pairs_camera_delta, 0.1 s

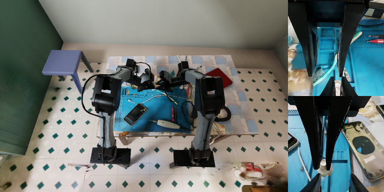R 86 -62 926, -88 19 43, 5 -88 48, 32. L 54 -55 915, 87 29 41, -5 86 -51, 9. Camera 865, -1 -47 -88

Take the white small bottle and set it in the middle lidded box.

R: position x=-3 y=+2 z=+3 rotation rx=-0.3 ry=-0.2 rz=-0.6 grip=+1 | L: position x=-2 y=-8 z=+5 rotation rx=+1.5 ry=-1.0 rz=-0.6 grip=-9
